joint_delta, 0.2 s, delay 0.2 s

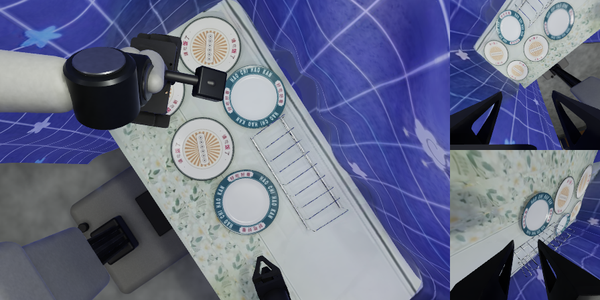R joints 7 77 4 -113 -52 -65 -21, 361 -259 121, 15 56 -82, 16 80 57, 42. L joints -113 39 -85 -87 66 82 -47, 401 164 421, 1 1 -100, -67 -74 -1, 89. Camera 418 -5 996, 3 4 -100, 83 -56 0

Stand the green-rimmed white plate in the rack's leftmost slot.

R508413499548415479558494 L498497502501501503499500
